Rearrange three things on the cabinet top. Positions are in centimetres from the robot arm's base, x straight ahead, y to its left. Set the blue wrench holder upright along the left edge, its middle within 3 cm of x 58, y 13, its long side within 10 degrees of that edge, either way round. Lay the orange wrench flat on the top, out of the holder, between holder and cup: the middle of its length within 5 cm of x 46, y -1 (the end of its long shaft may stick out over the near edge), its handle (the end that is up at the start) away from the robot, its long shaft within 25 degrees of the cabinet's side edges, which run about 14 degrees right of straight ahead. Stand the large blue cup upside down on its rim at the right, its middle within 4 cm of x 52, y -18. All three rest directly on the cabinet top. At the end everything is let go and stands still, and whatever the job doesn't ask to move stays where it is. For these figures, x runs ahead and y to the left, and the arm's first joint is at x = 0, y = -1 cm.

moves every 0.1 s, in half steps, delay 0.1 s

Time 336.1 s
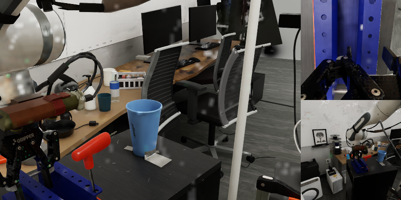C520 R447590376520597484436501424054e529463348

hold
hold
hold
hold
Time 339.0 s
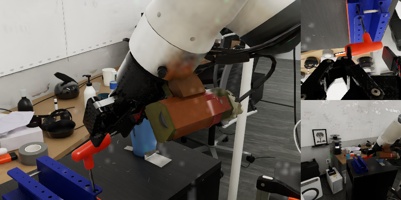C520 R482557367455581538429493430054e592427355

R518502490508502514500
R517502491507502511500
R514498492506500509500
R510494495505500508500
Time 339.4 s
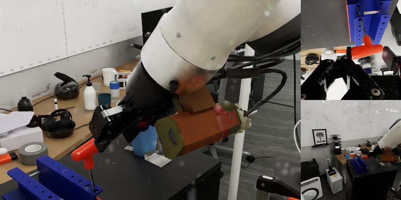C520 R484558366452578540428492431054e592427354

R506492494503498507500
R505492496503498507500
R505492496
R505492496
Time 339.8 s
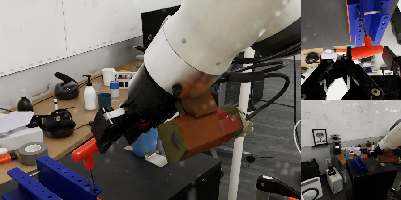C520 R485558366451577541428492431054e592427354

R505492496
R505492496
R507492497
R505492499
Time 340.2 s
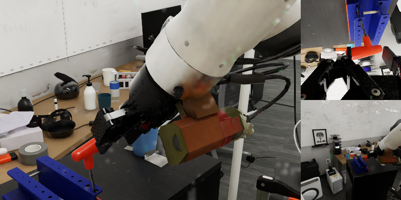C520 R485558366450576541429491430054e592427354

R506492501
R503494502
R503494502
R503496502
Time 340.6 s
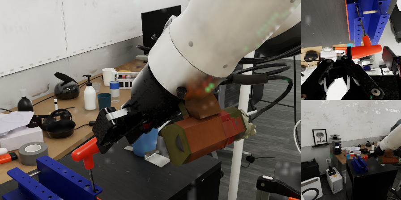C520 R485558365450576542429491430054e593427354

R503496502
R503496502
R502496501
R501496503
R502496501
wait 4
R490522505505500496500
R479546508510498492500
R468572511514498488500
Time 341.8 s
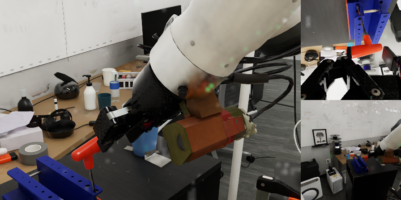C520 R485558366450575542429492430054e592427354

R453592511517498484500
R444594511515498483500
R438590509514496485500
R443572510511496490500
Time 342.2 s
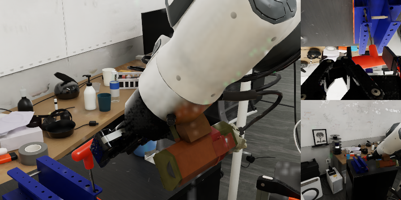C520 R483566369454575547429501430054e581428351

R448554508507496492500
R454538510505498496500
R459526510
R462520512
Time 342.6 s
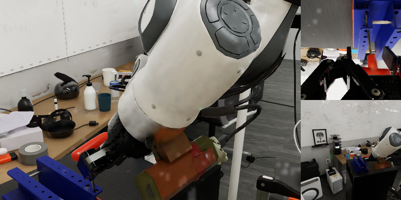C520 R478572371456575550430506429054e570431348

R464520513
R471518513
R478520510
R482520506498498496460
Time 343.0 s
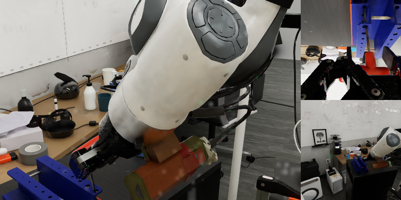C520 R475572372455574551430506429054e568432348

R486520503498498496460
R487518502498498496460
R487518502498498496460
R487518502498498496468
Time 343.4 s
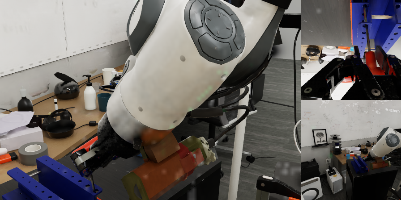C520 R475572372455574551430506429027e567432348

R487518502498498496477
R487518502498498496485
R487518502498498496485
R490518501499498497485
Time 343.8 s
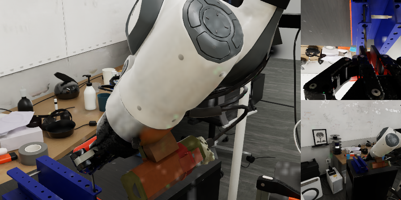C520 R474573372455574550430506429015e567432348

R496518500
R498518499
R501518498
R502518497
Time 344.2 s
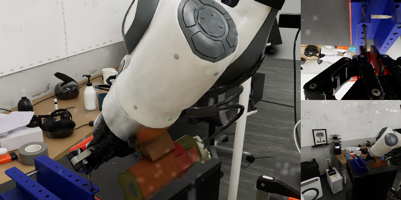C520 R473573373455574550430506429015e566432348

R502506497
R502494497
R500480496
R500466496
R500444493
R500424493
R501408491
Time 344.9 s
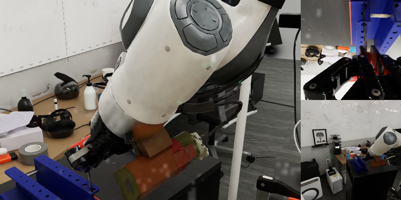C520 R472571373457575550430507429015e568432348

R505400491
R511392490
R517388491
R523414493
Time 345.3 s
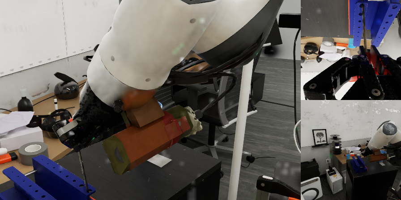C520 R469560372456575549430506429015e575429350

R527442493
R532470494
R531486495
R528490496
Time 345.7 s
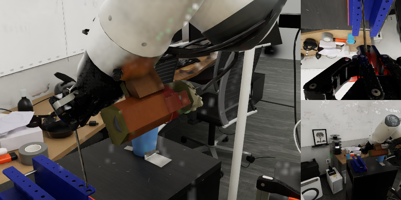C520 R469552372454574549431505428015e583428351

R525490494
R524488496
R524488496
R524488496
R524488496
R524488496
R519488495
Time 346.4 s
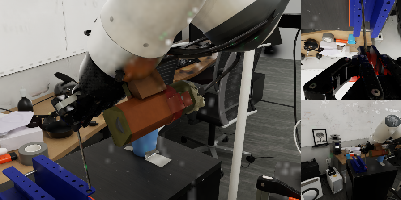C520 R470552372455575549430506428015e584428351

R515490498
R510492499
R504496500
hold
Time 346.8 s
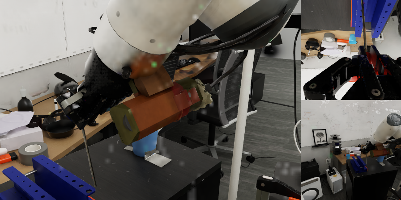C520 R472551371456575550430506428015e586427352

hold
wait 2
R514504520490502489490
R526508539481502477490
R537510555472502469490
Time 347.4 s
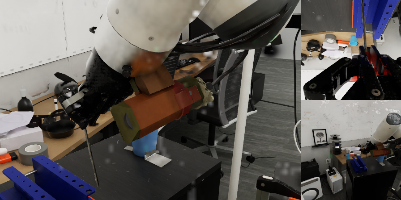C520 R473551372459577549430508429015e587427352

R538510561464502467490
R537512562464500467490
R533516557463500468490
R526522553465498469490
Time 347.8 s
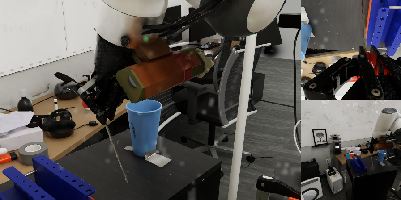C520 R481554381477591536429510430015e589427355

R520526552467500466490
R512530554470500465490
R501536557472502465490
R492546560473502463490
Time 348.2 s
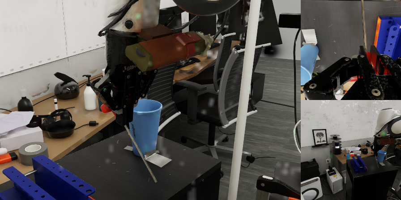C520 R488558387494599515431506428015e587428357

R487554564477502460490
R480562565478502459490
R476570567480502460490
R473580568479502457490
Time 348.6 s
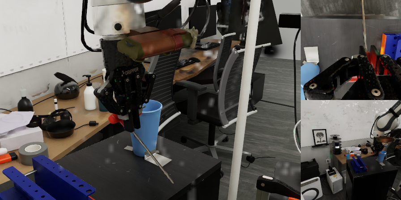C520 R491563390512599495432505427015e573431355

R472590570479502457490
R470600566478502456490
R467608562476502455490
R468614558476502455490
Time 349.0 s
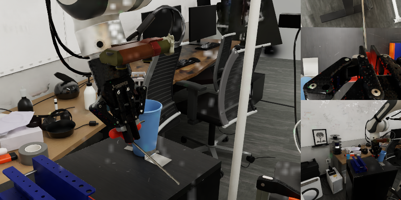C520 R491572394531593480432506427015e552441353

R469616556474502454490
R471614555476502455490
R473608552478504459490
R475594548485502467490
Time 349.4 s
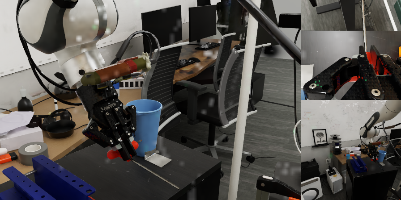C520 R489583398548581466434508426015e533459359

R480582541489502475490
R483570536494502480490
R487556529497502486490
R489550526500502488490
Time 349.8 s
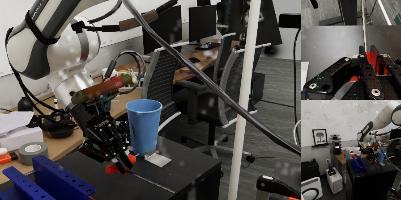C520 R487592400557571459435509425015e525475366

R493548524501504491490
R495546523502504492490
R498548522504504493490
R501550522504504493490
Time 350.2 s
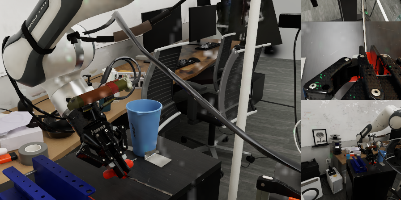C520 R486595401558570458435509424015e523480367

R502550520504504493490
R503546518503504495490
R503540518505506496490
R502534520505506496490
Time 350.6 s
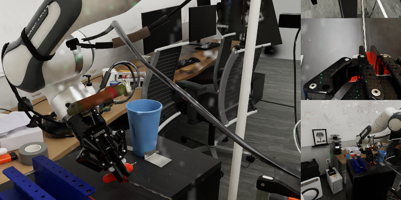C520 R486597401559569458436509424015e522483368

R502530520505504496529
R502530520505504496529
R504530521505504496528
R505532519505504496520
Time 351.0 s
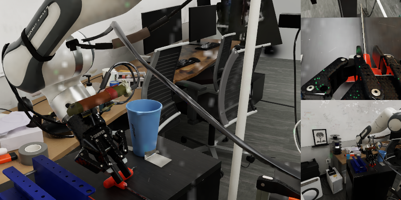C520 R486598401559569458435509424028e522483368

R505532519506504494511
R505532519506504494500
R505532519506504494500
R505532519506504494500
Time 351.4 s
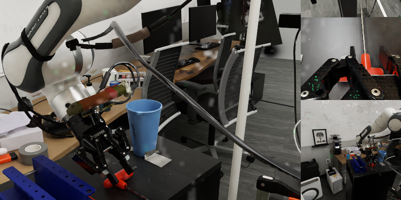C520 R485598401559569458435509424044e522483368

R505532519506504494500
R506530518506504494500
R505522515505504496500
R503512511
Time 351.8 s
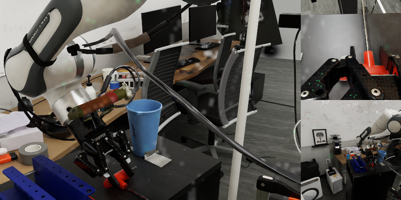C520 R486601402559569457434510425044e522485370

R499502506
R497498505
R498496503
hold
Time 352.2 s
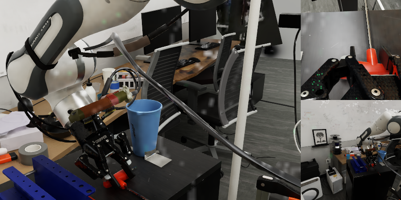C520 R486602403559569457434510426044e522487371

hold
R503498502
R503498502
hold
hold
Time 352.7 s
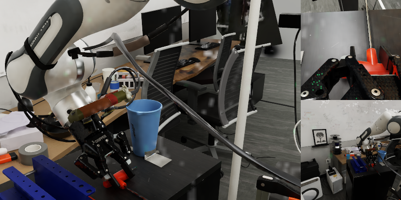C520 R486602404559569458434511426044e522487371

hold
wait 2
R493464496497506501500
R488430493495512501500
R481386489489518503500
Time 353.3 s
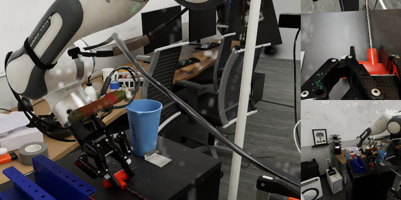C520 R486601404559569458434512426044e522486371

R476354486486524503500
R478338487481532505500
R481334489478538505500
R497356501475544506540
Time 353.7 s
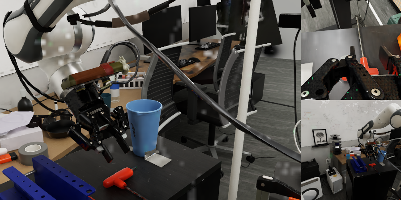C520 R483582403554567449427509433044e526478373

R510380511473548507540
R523410521471552506540
R532432524469552505532
R540452527469552505523
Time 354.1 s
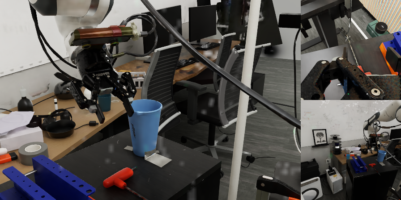C520 R484564407539562432413500450069e532471380

R544462527469552505514
R546470528469552505505
R546474528468554506500
R547478531470554507500
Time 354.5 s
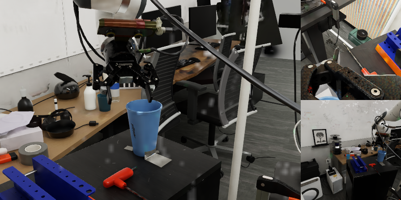C520 R491559414519552417404493473088e539469388

R548480533470554507500
R548480536471554506500
R547480538471554506500
R545482541471554506500
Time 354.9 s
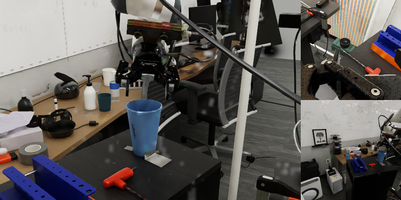C520 R499558421496540409401489499088e545469396

R544486543470552507500
R540490545472552508500
R538496549473552507500
R535506554473554507500
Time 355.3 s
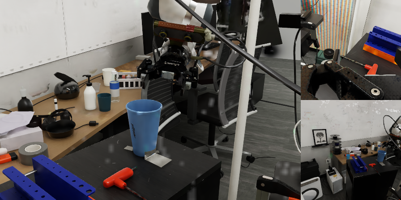C520 R507557429472528408404489525088e552469402

R532512555471554506500
R526524558471552506500
R522532560471552506500
R505550561473548507500
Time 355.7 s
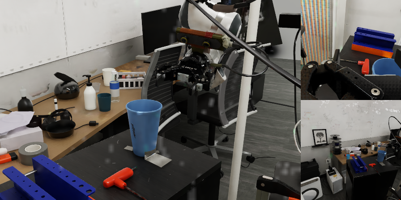C520 R512559437449516415414492550088e559472409

R488566558475544506500
R481562547480534506500
R471572541485526505500
R465576539489522503500
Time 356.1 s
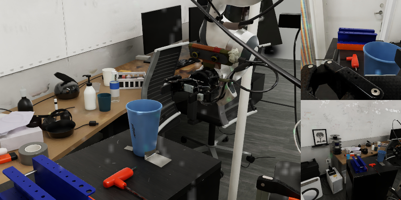C520 R513566444432505426426497568088e562479414

R461576542492518502500
R467568539495514501500
R478562533496512502500
R487554529499508502500
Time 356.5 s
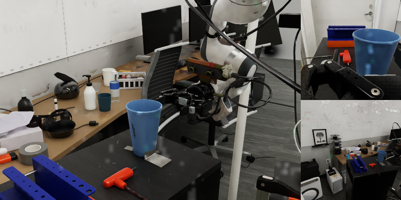C520 R508575447427501432432500573088e562486417

R491548527499508502500
R493542524500506500500
R494538522500506500500
R494534522
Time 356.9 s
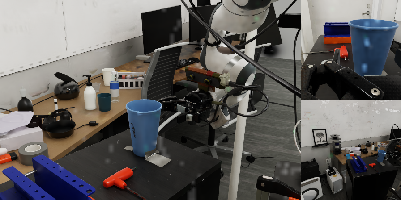C520 R507581448426500433433500574088e562491419

R492534521
R493534519500506500500
R493532519500506500500
R494526517
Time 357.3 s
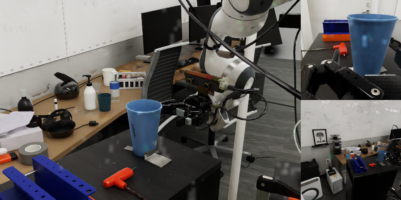C520 R507583449426500433433500574088e563494419

R497522517
R497518517
R497514517
R495514516
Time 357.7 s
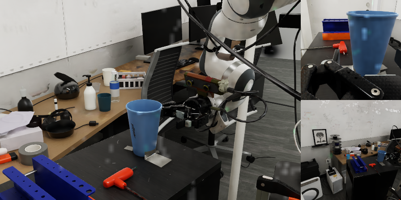C520 R507585449426500433433501574088e563495420

R495514516
R495514516
R495514516
R496514514
R496514514
R497514512
R498512511
R498510511
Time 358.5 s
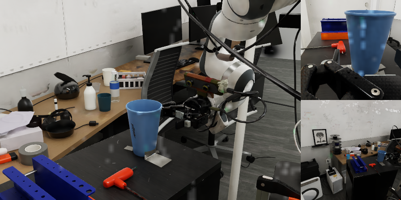C520 R507585450425500434434500575088e563496420

R499510509
R499510509
R499510509
R499510509
R499510509
R498508508
R500506504
R501504503
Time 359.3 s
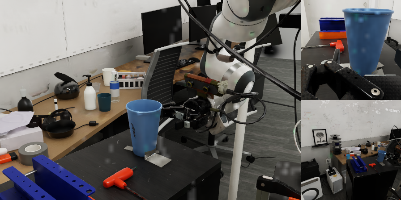C520 R506586450424500435435500576088e563497420

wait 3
R483510490
R465522477
R452524467
R447522456
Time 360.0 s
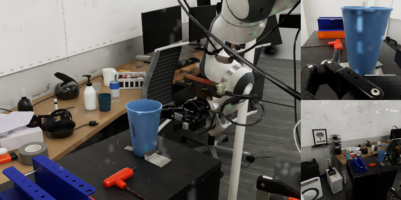C520 R505587450424499435435500576088e562497420

R447514452
R452508452
R464502459
R472498465
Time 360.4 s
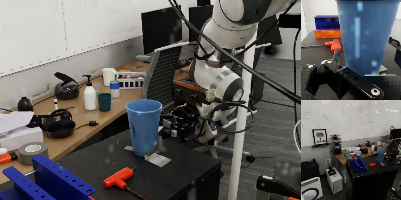C520 R497590445425499434434501575088e559499418

R485494475
R494490482
R499488486503504499460
R500488488503504499460
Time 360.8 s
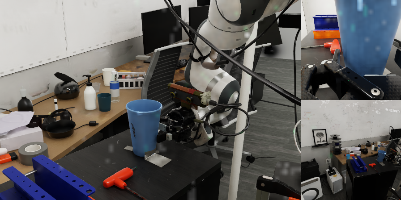C520 R494591443425499434434501575087e557498417

R501490487502502501460
R499492486502502501460
R499492486502502501460
R499492486502502501460
